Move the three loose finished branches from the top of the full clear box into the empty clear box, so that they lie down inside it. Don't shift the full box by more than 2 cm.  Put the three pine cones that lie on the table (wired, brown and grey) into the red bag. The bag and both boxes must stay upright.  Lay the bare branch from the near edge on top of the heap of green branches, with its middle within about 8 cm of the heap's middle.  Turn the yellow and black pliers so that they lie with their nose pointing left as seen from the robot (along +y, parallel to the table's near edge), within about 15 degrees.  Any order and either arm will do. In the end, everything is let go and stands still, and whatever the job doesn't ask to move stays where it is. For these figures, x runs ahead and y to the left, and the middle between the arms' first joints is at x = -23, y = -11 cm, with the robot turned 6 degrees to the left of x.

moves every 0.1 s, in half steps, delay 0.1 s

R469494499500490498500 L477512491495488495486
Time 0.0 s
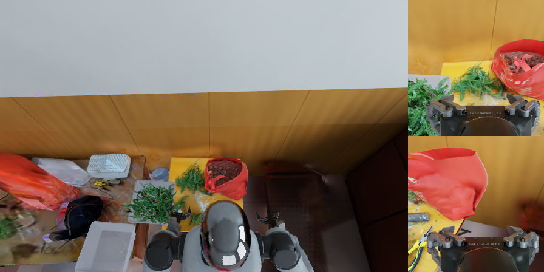C556 R587882360476556579596501529102e605783230 L453852360513558581599498485102e424777215

R441490499500480498500 L453522481490476492486
R424486499500476498500 L442530475488472491475e508490490
R426486502503474497500 L444530475488472491483e495490495
R423484503503474497500 L445530473488474491475
R428484502502476498500 L445530473486472491483
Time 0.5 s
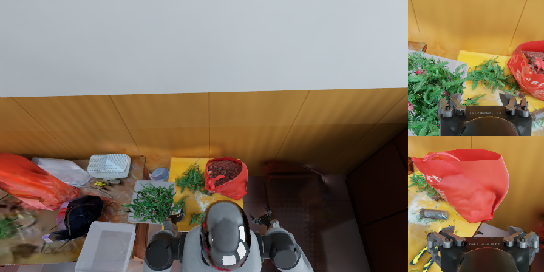C556 R570880360462557573588498547102e608783233 L441858356500564576599489509070e427776214

R426484502502476498500 L441532472486472491475e498498500
R426486502501476496500 L444528477488472491483e483498504
R426484502501474496500 L441526479489474493475
R426482502502474498500 L446528478488474491483
R428484502502476498500 L466516486493484494489e476498507
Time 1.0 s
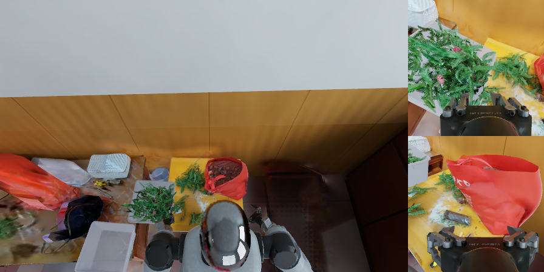C556 R553877359450557565577496564102e610784238 L428865349489573568593483533038e428776213

R426486502503476497500 L488504497e451488509
R425486504503476497500 L501504496
R425486504500476498500 L501504496
R427486504500474498495 L499502496e474492506
R427484504503474497495 L499502496e470492508
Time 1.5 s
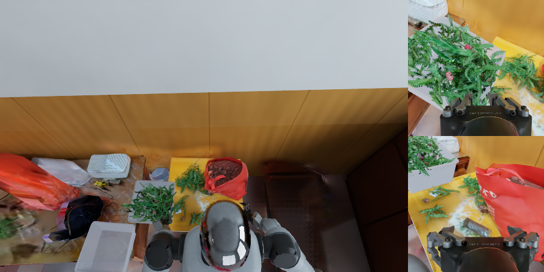C556 R533874359437558551559493580101e612789247 L425866349487574566591482538031e424776215

R429486505503476497491
R425486504502476498494
R424486508502476498490
R424488508502476498493
R426490508503476497489 Le478496507
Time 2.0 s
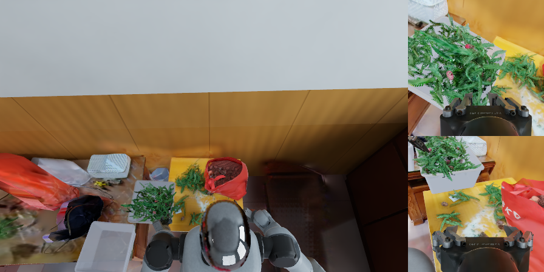C556 R516871360429559539542490590090e610795257 L425866348487574566591482538031e421775215

R427492506501476496492 Le478496507
R426490508500476498486
R426490510502476498490
R428492511503476497485
R426492508503476497489
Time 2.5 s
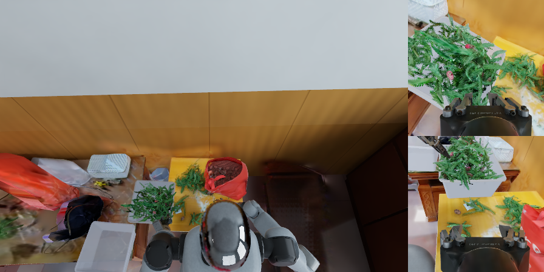C556 R498869361424561523520488597071e605802272 L425866348487574566591482538031e419774216

R426492510502478498484
R426492508500478498489
R428492509501476496485
R428492511503476497489
R428496511502478498486
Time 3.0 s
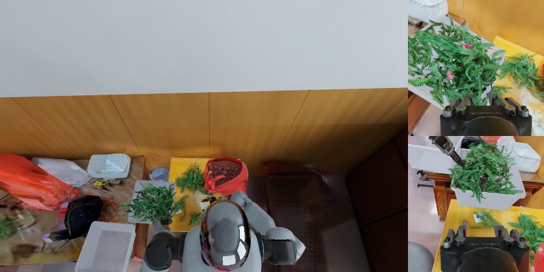C556 R478867362423563506497487599046e594807290 L425866348487574566591482538031e419774216

R428498509500478498491
R428502509501482496489
R428502511502486498493 Le491498504
R456504503500492500500 Le491498504
R464508504e480494534
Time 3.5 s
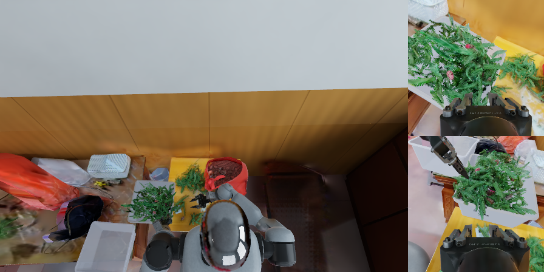C556 R461867364423564496483486598033e582808304 L425866348487574566591482538031e418774216

R460514503500498498500e480494536
R456512503
R475506503
R481506504
R481508504e490494524
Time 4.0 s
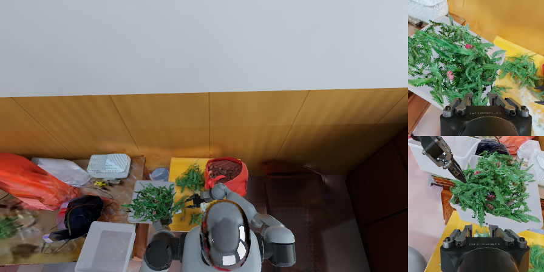C556 R454869365424564495482486597032e578808309 L425866348487574566591482538031e418774216

R477506501e492492527
R485508503
R485506503
R484502500
R485504503e495492521
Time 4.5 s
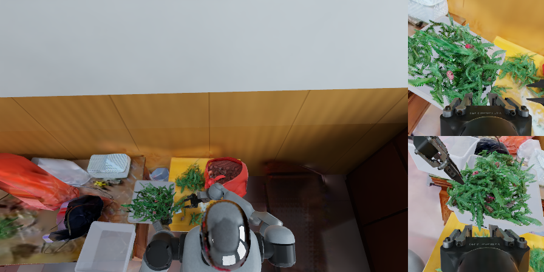C556 R450871365424564495482486597032e576807313 L425866348487574566591482538031e417773216

R485504503e496490526
R493506503
R498504500
hold
hold
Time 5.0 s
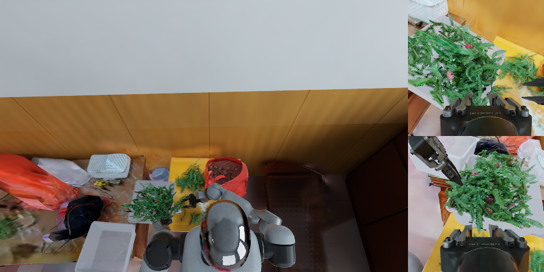C556 R448872365424565495482486597032e574806316 L425866348487574566591482538031e417774217

hold
R482512500 L497516514
R469524499 L494530525
R476520497 L495522523
R484518498e487492522 L498520518
R482518500e488490524 L500520518
R482520498 L498518520
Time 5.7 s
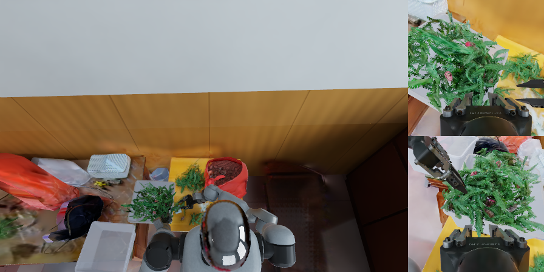C556 R442876365424564496482486597032e570806317 L423872353487574566591482538031e417779221

R484516498 L498514516
R488512499 L499512514
R490510500 L501510513
R490510500e494490519 L499510512
R490510500e495488523 L499510512
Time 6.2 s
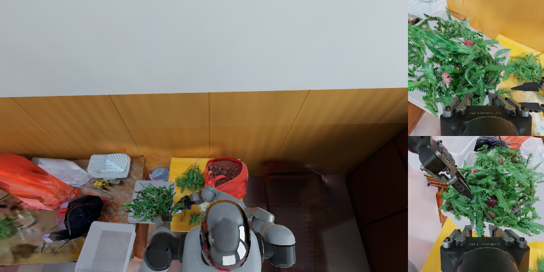C556 R438879364423564495483486598032e567805319 L423875356487574566591483538031e417782224

R494510501 L500510510
R496506499500498500468 L503506507500500500470
R498502500500498500468 L501500504500500500470
R500500502500498500480 L501498504500500500481
R500500500500500500494 L501498504500500500495
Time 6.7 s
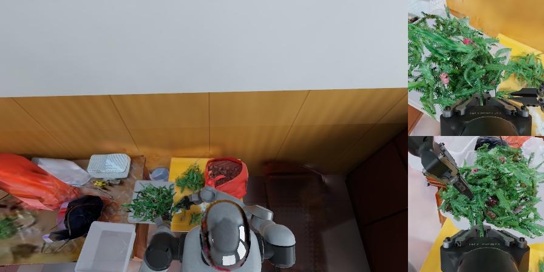C556 R437880364424564495481486597007e566804322 L423876357487575565591483538006e417783225

R500500500500500500495 L501498504
R500502500500500500495 L501498504
L502498502
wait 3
L506478499502496498496
L511458496502490498496
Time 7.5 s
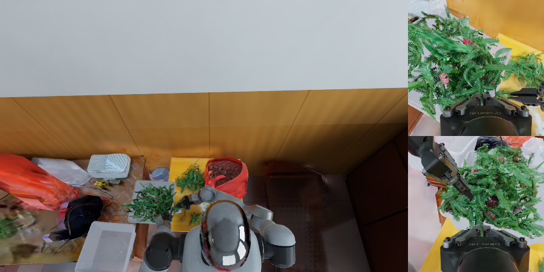C556 R437880365424564495481486597006e566804322 L423876357486575565591483539006e418783224

L514442483503486497496
L517438469503486497496
Re507492516 L512456472502490498496
Re508490518 L505460466503488497496e496462470
L499458449501484496496e492446461
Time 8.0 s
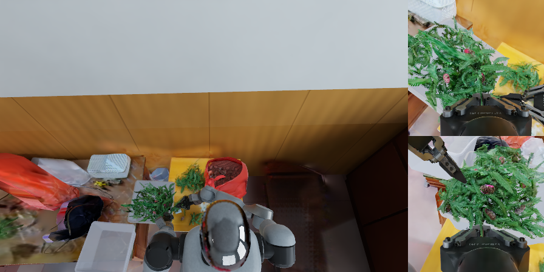C556 R437880365423564495482486597006e566803323 L425863352480573565585480548005e424779217

L502468453500490498496
L496474454503490497496
L484476441503486497496
L489486457500490498496e482454482
Re506490518 L484488460500490498496e472452488
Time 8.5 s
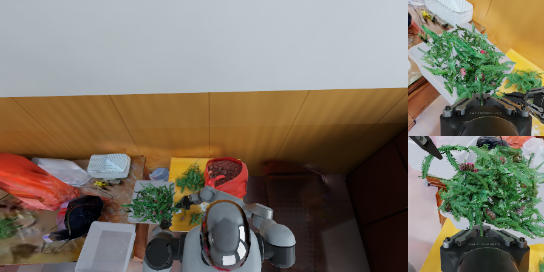C556 R437880364424564495481486597006e567803324 L423856339475573564578476558005e426766208

Re506488518 L475484447500488498496
L465488437500486498496
L457488445503484497496
L448492449501484496496e482442488
L443494454500484498496e473448494
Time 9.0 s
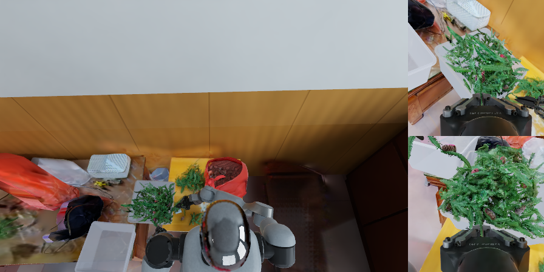C556 R437880364424564495481486597006e568801326 L415853327469572562569473567005e424752202

L440494464500486500496
Re505490515 L438498466500486498496
Re505490515 L433500469502486498496
L431504468500484498496e484472500
R505478497500492500496 L431504468500484498496e479476503
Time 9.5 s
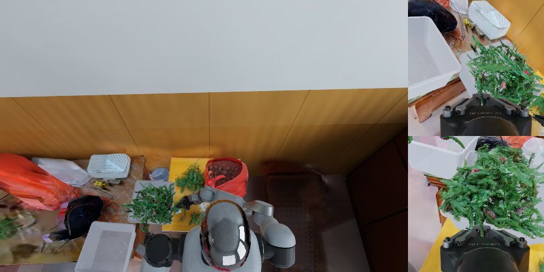C556 R437880364424564495481486597006e569800329 L398852318462572558557469576005e422742201

R510458494500484500496 L432502473500486500496
R510444494500480500496 L431504470500486500496
R507442487500480502496 L430502472500486498496
R501440476502478502496 L429504468500486498496
R500442463500474500495 L431504470500486498496
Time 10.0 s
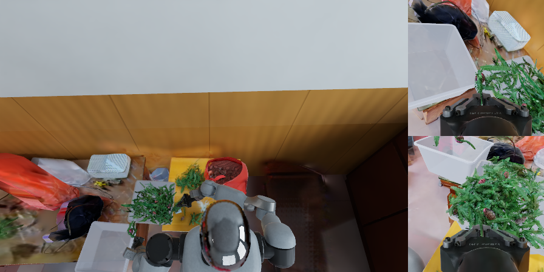C556 R440870362426565483467486593006e571796333 L383852313457572554547466582005e420739201

R495444450500472502496 L431508470500484498496e489494504
R490448444502474502495 L430506472500484500496e487496505
R491468459500484502496 L457504480498492500496
R491468459500484502495 L457504482500492500496
R494460445500476500496e494476527 L443506479500488498496
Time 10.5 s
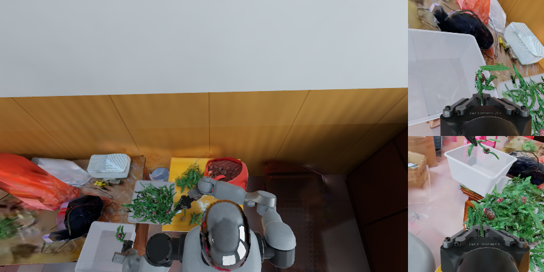C556 R440860351431565469449486585006e572792338 L369853308452572550536465586005e419739201

R491466459500482502496e494478525 L457506482500492500496
R491484484500494502495 L456504486500492500496
R497498493 L445508481500488498496
R497498495 L429508478502486498496
R497498495 L430512476502486498496
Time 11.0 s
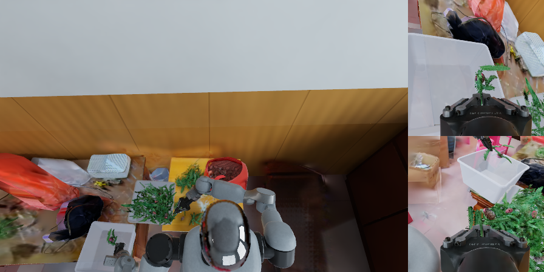C556 R439855346434565463442486580006e571789341 L356854304449573546526463589005e418741202

R497498495 L429516478500486498496
R498498498 L433522481500486498496
L435530481500486498496
L439538480500488498496
Re502490509 L444546485500490500496
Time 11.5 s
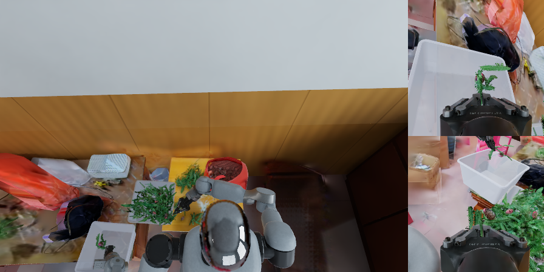C556 R439855345433565463442487580006e571789342 L340860300445573541514460591005e415748205

Re502490509 L448552486500492500496
L459560491498494498496
L463564490498494500496
L472568496
L477570495
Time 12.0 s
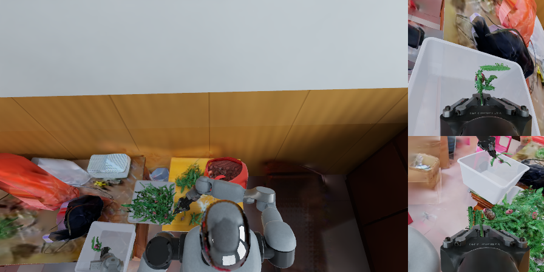C556 R439855345433565463442486580006e571788343 L329873299444573538509459591005e411759211

L479570495
L480568496
L483564494
L483554494
L485544495
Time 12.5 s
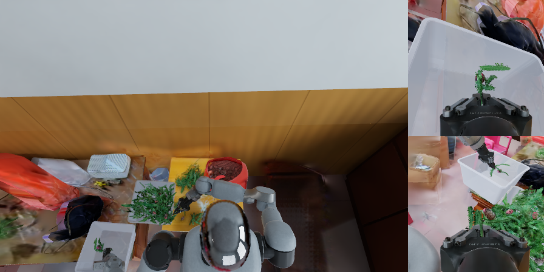C556 R439855345433565463442486580006e571788343 L326890300444573538508459591005e409770219

L489524495
L493520496
L492522498e506520512
Re502492509 L494522499
Re502490509 L493518494
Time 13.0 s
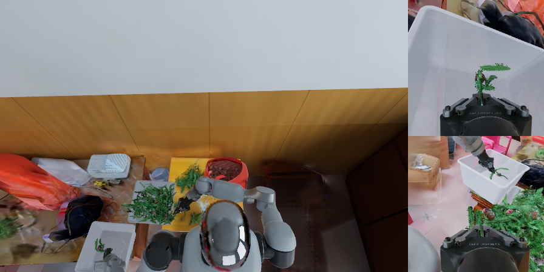C556 R438855345433564463442487581006e571788343 L323897300443573538508460591005e409776223

L495516495
L497516495
L495514497
L495514497
L496510499
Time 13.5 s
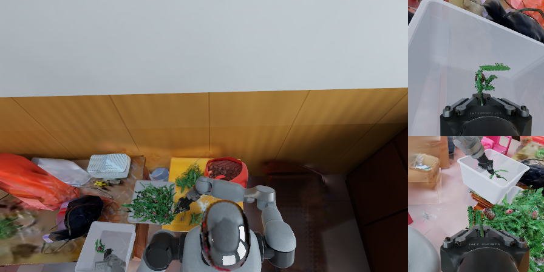C556 R439855345433565463442486580006e571787344 L323901300443573537508460591005e409778225

L498504498
hold
hold
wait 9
L500500500500500500520
L500500500500500500520
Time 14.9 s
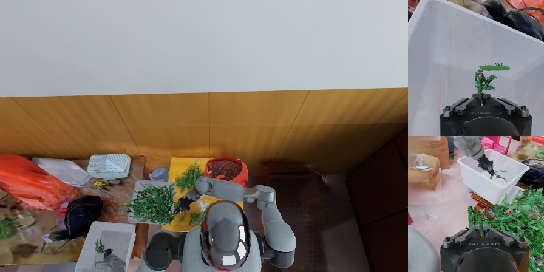C556 R439855345433565463442486580006e571787344 L322901300443573537508460591008e409779226

L500500500500500500516
L500500500500500500505
hold
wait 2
L524468485494514501505
L548436470487530501505
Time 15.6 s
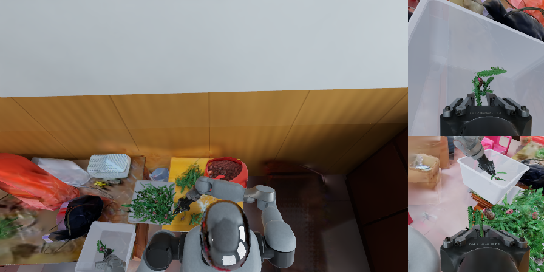C556 R439855345433565463442486580006e571787344 L323900299444574538510461591025e409776225

L555412473485536503505
L554402498487536501500
L548396513487536501500
L543394518485538503500
L546398523485538503500
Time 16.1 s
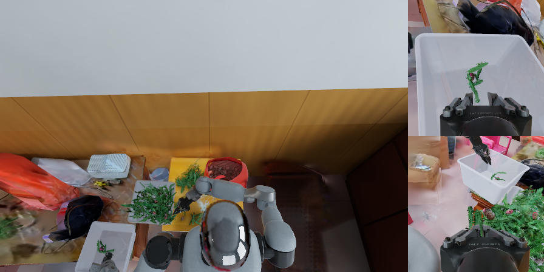C556 R439855345433565463442486580006e571787344 L335878293455579542539475589030e404750212

L550402524487536503500e498406483
L562418526487536501500e508426483
L568432527487534501500
L569448532489530502500
L569462532489528502500e517480489
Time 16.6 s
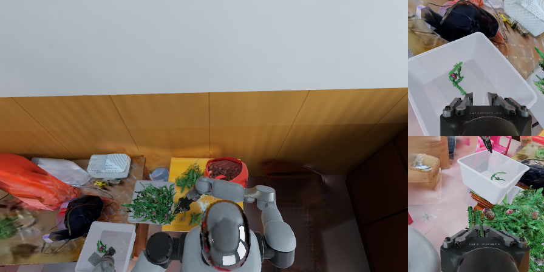C556 R439855345433565463442486580006e571787344 L350856298468584543568488573030e403728209

L546478523494518501500e529512482
L543482526496514501500
L557484529494520501500
L572482535492524500500e510508494
L569484532491524502500e514516491
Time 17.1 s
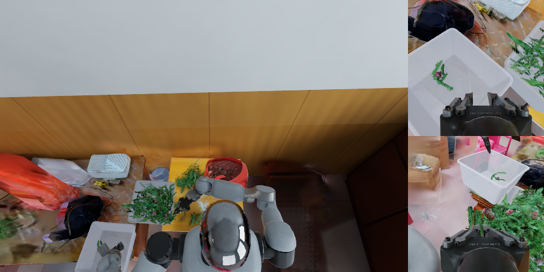C556 R439855345433565463442486580006e571787344 L363853303475587542579494561030e404725208

L569484540496522501500
L569486538496522501500
L570488536496522501500
L570490536496522499500
L570492536496524499500e480508514
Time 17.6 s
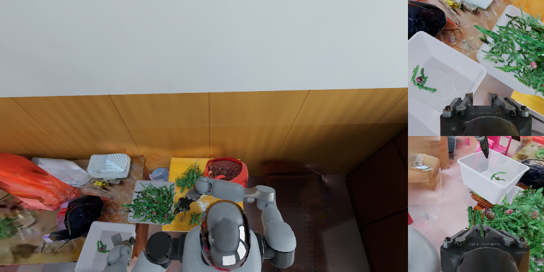C556 R439855345433565463442486580006e571787344 L381850312483590541591499542030e402726210

L568492536496524501500e478510518
L567492540500522500500
L568494542500522500500
L567496540500520500500
L568494544502520498500
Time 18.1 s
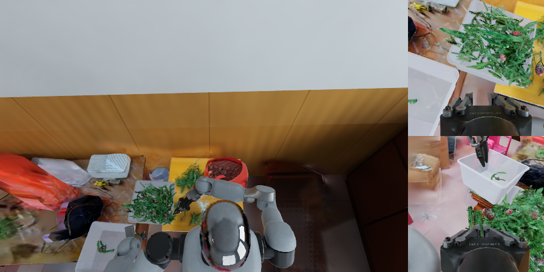C556 R439855345433565463442486580006e571787344 L396849319489591540597501525030e395728215

L565496541502520498500e450506548
L565498541502522500500e444504557
L565498537500522500500
L567496540500520498500
L565496541500520498500e446510576
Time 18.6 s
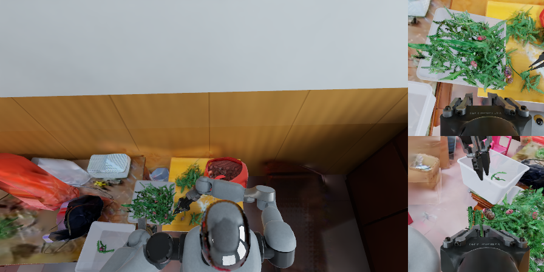C556 R439855345433565463442486580006e571787344 L412849329497591542600500506030e383731228

L565498541500520500500e441504591
L554514541502518500500
L543524538502514498500
L519522525500506500500e468502579
L506522520e474496572
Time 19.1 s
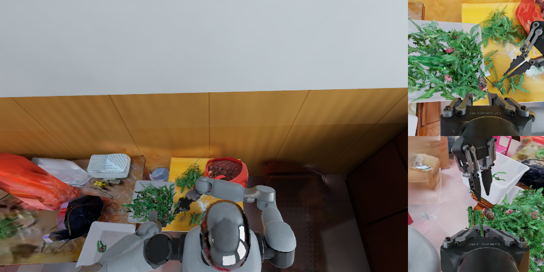C556 R439855345433565463442486580006e571787344 L425852338504591542600500491030e371735248

L501528515
L497528514
L497522512
L498514510
L498512510
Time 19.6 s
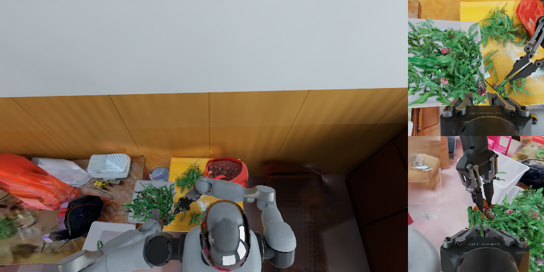C556 R439855345433565463442486580006e571787344 L426858341504591542600500490030e367736261

L498510510
L498512510
L498512510
L498510510
L499504506500500500471
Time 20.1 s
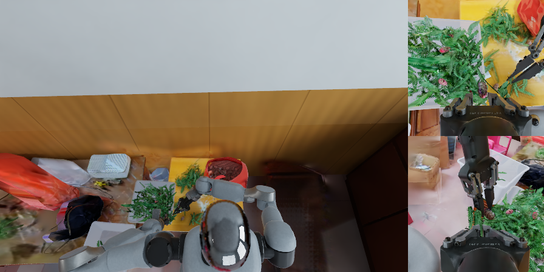C556 R439855345433565463442486580006e571787344 L426862343504591542600500490030e366737265

L499500504502500500471
L497498505502500500482
L493500505502498502489
L493500505500498502489
L493500503500498502489
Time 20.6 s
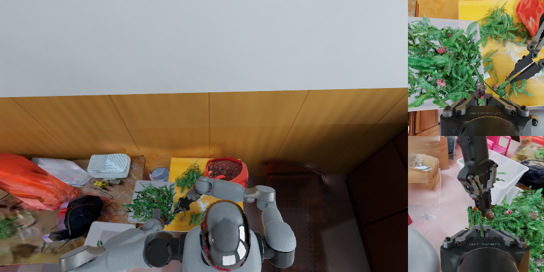C556 R438855345433564463442486580006e571787344 L427862343505591542599499490013e366738266

L493498505
L493500505
L493500505
L493500505
L493500505
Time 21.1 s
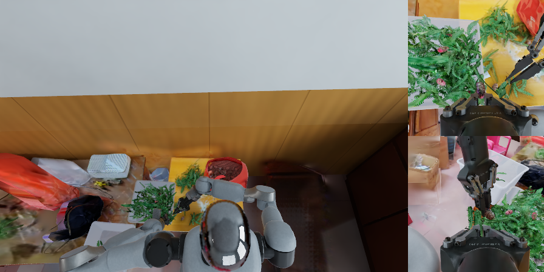C556 R438855345433564463442486580006e571787344 L427862343505591541600499490013e366738266

L493500505
L493500505
L493500505
R500500500500500500518 L493500505
R500500500500500500518 L493500505
R500500500500500500514 L495498503
L506498501
L506498499
L504498499
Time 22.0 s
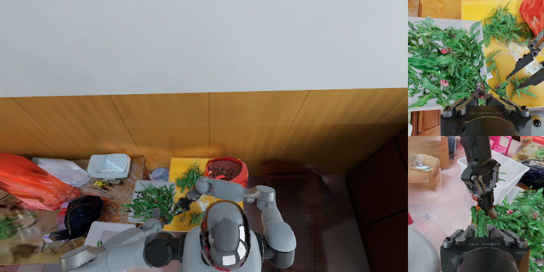C556 R439855345433565463442486580022e572787344 L425862344503591542600501491013e367738265

L504500499
R520482511 L485492482500494498490
R540462521 L466484470500486498490
R539462525 L466488470500488500490
R543472520498508498500 L462486469500486500490
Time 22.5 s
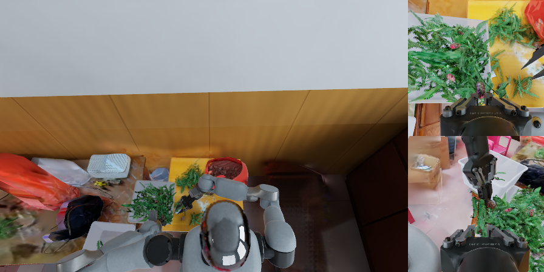C556 R445850349433565463442486581023e578785344 L421860339501590543600500497013e368734257

R556478517495516493500 L451484460500482500490
R564494514492526490500 L444486457500480500490
R560506505490530490500 L443488461498480500490
R559518495490532488500 L440492464498480502490e545494416
R554520496490532488500 L440494466500480502490e551502417
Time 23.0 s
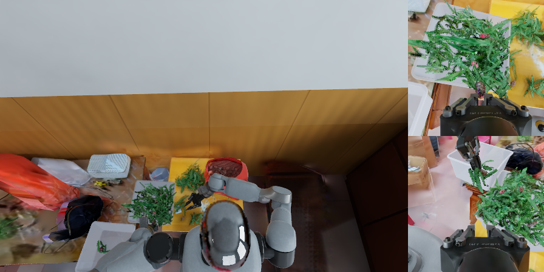C556 R460851353433570475463497593023e593784339 L407856329494591541599500515013e376729238

R553518493488532489500 L438498468502480500490
R554520496489532487500 L434500467500482500490
R556522496490532488500 L432502464498480502490
R554520498490532488500 L432500464500480502490e547506447
R554522496489532487500 L435500463500480500490e552512444
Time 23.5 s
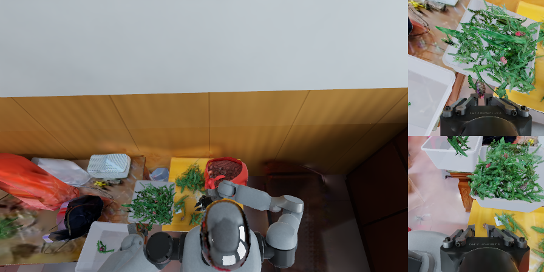C556 R476858353437577489493509599023e605785330 L392856321487591540595500531013e386728224

R552520497490532490500 L434502465500478500490
R554524498490532488500 L435502469500480502490
R563530502491530484500e537424547 L434502465500480502490
R559530501491530484500e526444528 L435502461500480500490e533506473
R558532499491530484500 L435504459498480500490e533510473
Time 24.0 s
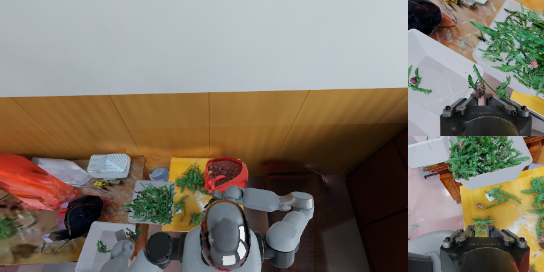C556 R490865354445583500526517595023e614776331 L376856312480591537588500548013e395729215

R552532497491530486500 L435506461500480500490
R552532497491532486500 L436504463500480502490
R550534495489532485505e512494492 L435508459500478502490
R548536494489532487505e508500492 L437508461500480500490
R548536498490532488506 L438512457500480500490
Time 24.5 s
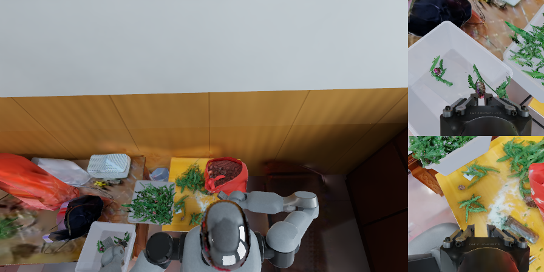C556 R503873355457590507556520581026e617773330 L361857303474591533578499563013e400731211

R550540497491532486500 L438516457500480502490
R546540498489534485505 L443526461500482500490
R543542499489534487500e494498507 L447536463500484500490
R542542503490534488506e492492517 L454548467498486500490
R546544504491530486505 L463556475498488500490
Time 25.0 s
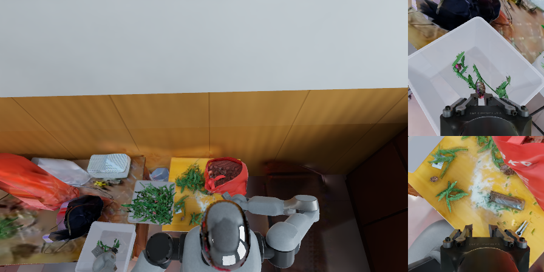C556 R517884355473596509580517557033e617775327 L348865293469591529568500574013e401736211

R541544501491532486507 L473562484500494500490
R541546499491534486505e486508507 L481568485500496500490
R537544500490532488506e483506513 L486570489
R544546506491532486500 L489570493
R542546505491534486506 L491572494
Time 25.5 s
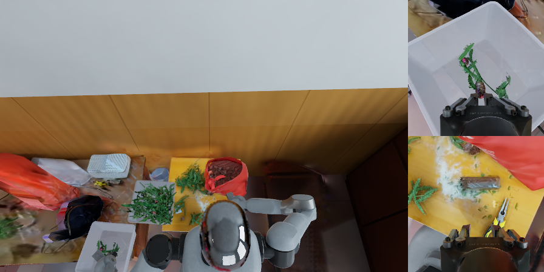C556 R527894355486599507594511532041e615777328 L344880292468591528565499576013e399745214

R539546499490534488505 L490572492
R520526500494518492500 L492542492
R520524500494516492505e488506508 L492536492
R520526500494522492500 L493542496
R526528504496520491500 L495544497
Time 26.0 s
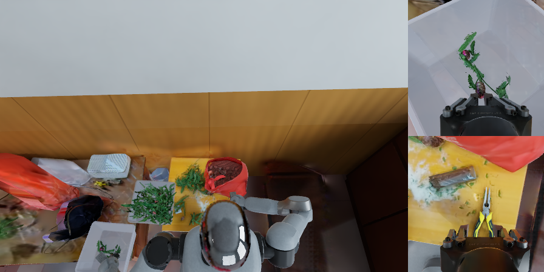C556 R536903355497600502600503509049e612781328 L343893291468591528565499576013e398755219

R512516501497510495500 L493524496
R500506500 L495518497
R496500499 L496522499
R494500499 L497522497
R494500499 L495518497
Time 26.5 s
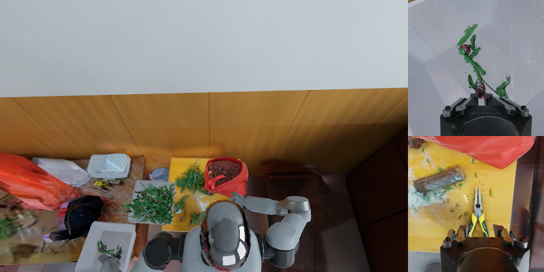C556 R539906356501600500600499502050e610782328 L342901290468591528565499576013e397760222

R494500499 L494516499
R496500499 L496514499
L496514499
L496514499
L498510500
